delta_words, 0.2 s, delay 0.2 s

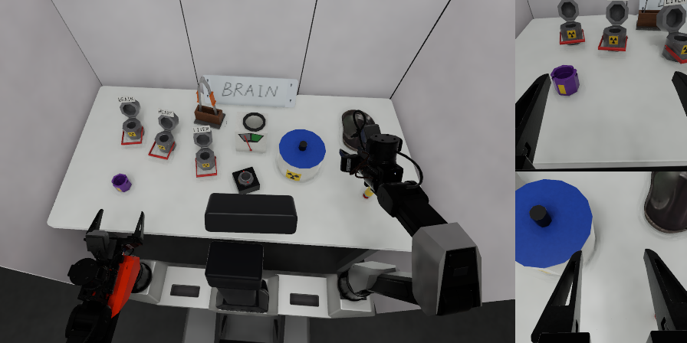R 284 688 436, -14 57 81, 99 0 16, 48. L -355 762 263, 4 2 100, 100 4 -4, 103. Camera 899, 2 88 48, 100 -2 0

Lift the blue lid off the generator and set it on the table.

R left 91 down 46 away 56 tipnear 9 ccw 13 tipright 3
